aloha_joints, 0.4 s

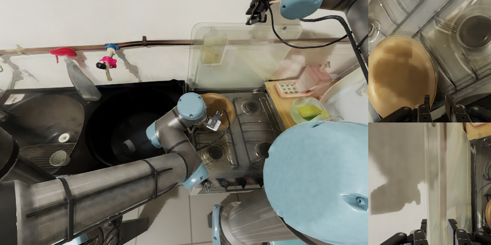R joints 79 -81 74 -116 -84 -100, 706 -290 454, 54 0 -84, -84 0 -54, 34. L joints 28 -78 118 -152 -79 -116, 438 -116 126, 35 -23 -91, -75 51 -42, 27. Camera 77 -2 745, 50 -5 -86, -5 -100 3
[0.488, -1.364, 2.052, -2.645, -1.370, -2.019, 0.30, 1.372, -1.405, 1.295, -2.028, -1.465, -1.737, 0.39]

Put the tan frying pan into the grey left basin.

[0.496, -1.178, 2.014, -2.796, -1.373, -2.011, 0.30, 1.443, -1.380, 1.288, -2.051, -1.504, -1.678, 0.39]
